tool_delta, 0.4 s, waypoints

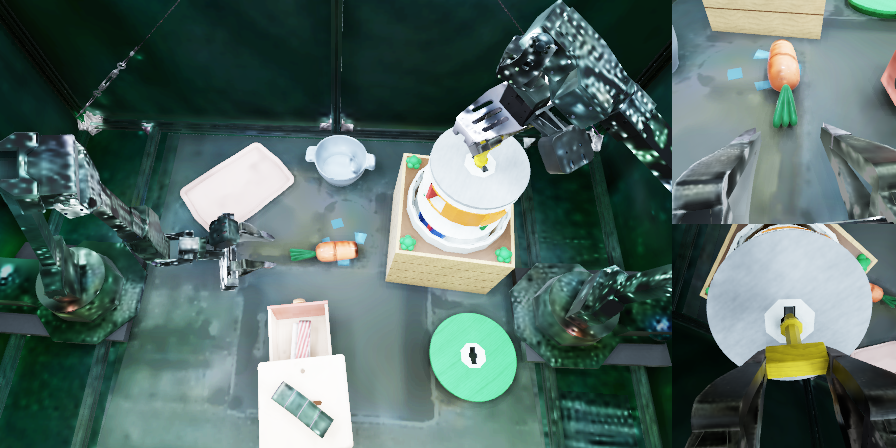R 222 557 375, 2 100 -1, -86 2 -51, 42. L -131 878 330, 93 36 12, 12 0 -99, 47. Camera 927, 0 91 41, 100 -1 0

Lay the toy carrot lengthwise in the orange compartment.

R500500499500500500458 L483499554498499501501
